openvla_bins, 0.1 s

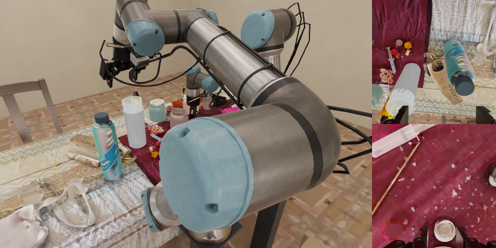R 40 -12 1308, 0 86 50, -14 50 -86, 40. L -215 -141 763, -30 58 76, -74 36 -57, 87. Camera 688, 0 -86 -50

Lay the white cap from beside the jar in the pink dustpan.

128 128 128 128 128 128 116 128 128 128 128 128 128 255
